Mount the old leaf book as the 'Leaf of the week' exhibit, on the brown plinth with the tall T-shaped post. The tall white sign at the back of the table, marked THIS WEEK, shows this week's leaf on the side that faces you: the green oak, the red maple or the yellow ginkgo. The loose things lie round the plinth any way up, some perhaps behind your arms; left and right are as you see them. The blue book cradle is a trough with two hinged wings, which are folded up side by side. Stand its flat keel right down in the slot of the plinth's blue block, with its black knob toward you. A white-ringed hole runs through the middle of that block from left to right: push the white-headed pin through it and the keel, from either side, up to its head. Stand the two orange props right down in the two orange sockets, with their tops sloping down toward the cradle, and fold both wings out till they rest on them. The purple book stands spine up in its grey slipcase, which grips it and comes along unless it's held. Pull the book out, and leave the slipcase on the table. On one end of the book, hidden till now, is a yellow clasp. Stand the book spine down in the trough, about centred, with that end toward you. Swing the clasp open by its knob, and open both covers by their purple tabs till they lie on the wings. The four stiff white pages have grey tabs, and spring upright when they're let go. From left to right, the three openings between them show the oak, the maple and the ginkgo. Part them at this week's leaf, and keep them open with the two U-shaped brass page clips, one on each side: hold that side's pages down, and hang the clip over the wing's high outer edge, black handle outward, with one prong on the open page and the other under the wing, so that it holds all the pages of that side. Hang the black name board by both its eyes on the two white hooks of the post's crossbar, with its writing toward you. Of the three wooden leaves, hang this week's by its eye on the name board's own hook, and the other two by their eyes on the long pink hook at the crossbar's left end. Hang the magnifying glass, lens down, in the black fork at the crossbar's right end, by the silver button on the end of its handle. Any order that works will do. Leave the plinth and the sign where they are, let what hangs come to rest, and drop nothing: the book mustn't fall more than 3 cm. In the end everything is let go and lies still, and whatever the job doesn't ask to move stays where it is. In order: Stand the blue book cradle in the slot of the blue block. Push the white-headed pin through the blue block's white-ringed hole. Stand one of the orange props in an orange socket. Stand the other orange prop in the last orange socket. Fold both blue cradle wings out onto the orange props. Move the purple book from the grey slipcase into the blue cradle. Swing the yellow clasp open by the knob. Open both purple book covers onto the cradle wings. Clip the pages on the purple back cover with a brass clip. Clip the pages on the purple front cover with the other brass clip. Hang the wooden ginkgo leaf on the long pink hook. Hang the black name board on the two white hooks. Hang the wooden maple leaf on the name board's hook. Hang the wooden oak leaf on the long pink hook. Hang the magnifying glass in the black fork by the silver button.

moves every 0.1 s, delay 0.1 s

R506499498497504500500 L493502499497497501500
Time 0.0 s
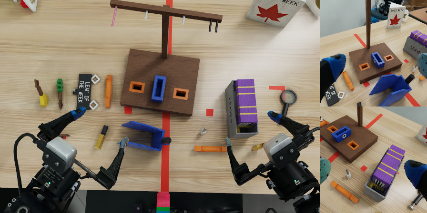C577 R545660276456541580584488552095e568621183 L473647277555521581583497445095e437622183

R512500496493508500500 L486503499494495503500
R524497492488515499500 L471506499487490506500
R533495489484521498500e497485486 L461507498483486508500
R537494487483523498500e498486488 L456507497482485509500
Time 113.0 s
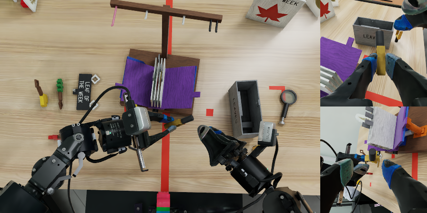C577 R522659275436527572548587509036e574624192 L509664280592531524526496404011e432634224

hold
hold
hold
hold
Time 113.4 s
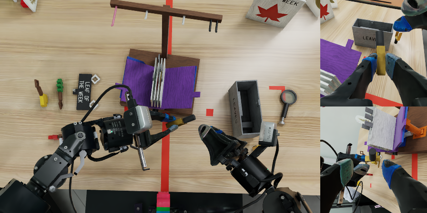C577 R522659275436528572548587510036e572624191 L509664280592531524526496404011e432634225

hold
hold
hold
hold
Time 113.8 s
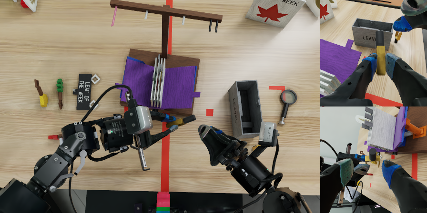C577 R522660275436528572548587510036e571625191 L509664280592531524526497403011e432634225

R495505503
R490510507501499501500
R487510511
R486508513e479519507
R489505511501499500500e479516504
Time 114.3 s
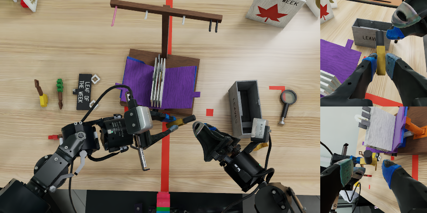C577 R517663278434527570548587511036e568629193 L509664280592531524526497403011e432634225

R495503509
R500501506
R499500503
hold
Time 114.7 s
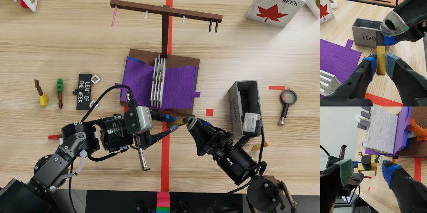C577 R516664280435526571548587512036e564632194 L509664280592531524526497403011e432634225

hold
R500500501500500500464
R500500501500500500464
R500500500500500500479
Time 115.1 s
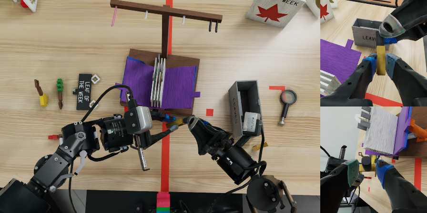C577 R516664280434526571547587512012e564633194 L509665280592532524526497403011e432634225

R500500500500501500489
R500500500500500500489
R500500500500500500489
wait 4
L500499500500500500514
L499500500500500500512
L499500500500500500508
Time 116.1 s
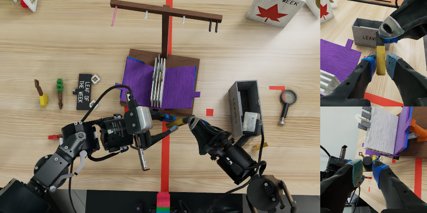C577 R516664280435526571548587512012e564633194 L509664280592531524526497403021e432634225

hold
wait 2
L494499499
L489497497
R506500503500504500490 L480495495499498501500
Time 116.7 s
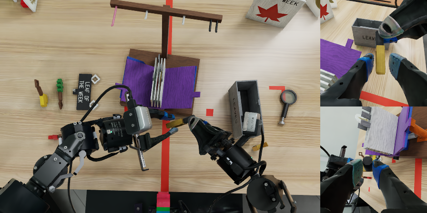C577 R516664280435526571548587512012e563633194 L507664280592532524525498403021e430632224

R512500507500507499490e487503493 L474491495498496501500e473477496
R523501512500514497490e481504491 L479493500496488504500e475477494
R533500518500521497490 L487496504493482507500
R536503520501522498490 L495493506492478505500
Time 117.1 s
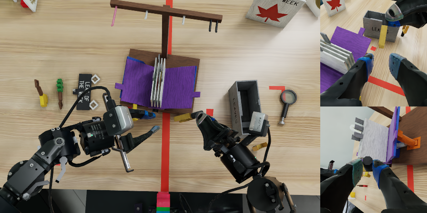C577 R524665285450528582552585503012e558634192 L498662281585539537542495409021e423627222

R536506521503521499490 L494496507491476506500
R521511515501515499490 L494496510491475506500
R506511511501509500490e483508506 L495496511490475506500
R497507506501504501490e487505504 L495495516490475505500
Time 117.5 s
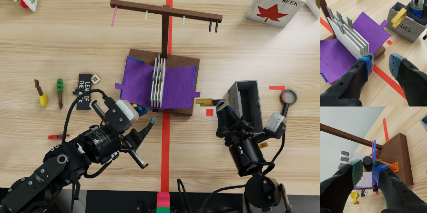C577 R532668291469527591553585493012e553636193 L494662285561554558572492431021e425628219

R496504503 L494495519490475505500
R498501501 L491497525490475505500
R498500501 L490496530491476505500
L489498534490476505500
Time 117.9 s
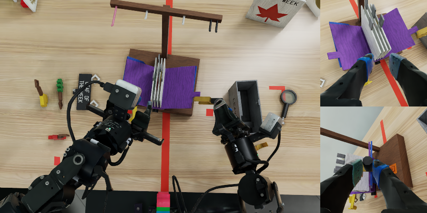C577 R532670292470527592552585492012e551637193 L490661294533568565592490463021e434635224

L487500537489475505500e539514533
L487500537490477504500e540510531
L487501535490477503500
L489500526493484503500
